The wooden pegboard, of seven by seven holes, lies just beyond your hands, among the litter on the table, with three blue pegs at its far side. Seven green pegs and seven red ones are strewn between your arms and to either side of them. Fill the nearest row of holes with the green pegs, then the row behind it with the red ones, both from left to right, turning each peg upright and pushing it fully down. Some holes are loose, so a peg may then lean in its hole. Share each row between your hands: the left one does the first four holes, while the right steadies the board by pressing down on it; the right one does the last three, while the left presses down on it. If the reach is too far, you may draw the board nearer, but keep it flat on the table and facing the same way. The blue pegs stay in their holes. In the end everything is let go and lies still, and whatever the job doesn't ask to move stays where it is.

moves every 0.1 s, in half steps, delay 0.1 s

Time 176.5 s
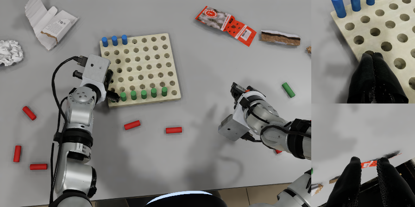C571 R554728338490579561416461537018e582661285 L474739357529560575593500464000e465695280

R560500503499526520500 L497514491
R558502503499524522500 L497514491
R566504504500526526500 L497514491
R560502503499524522500 L497512491
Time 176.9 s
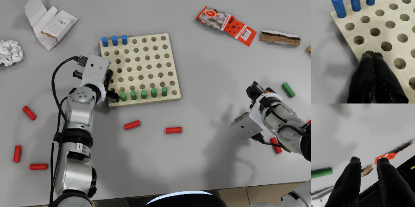C571 R564729338489578561428452549018e584661281 L474739357529560575593500464000e465695281

R556502504500526524500 L497512491
R560502505500530528500 L497512491
R570506504499536534500 L496514489
R564502507499536536500 L496514489
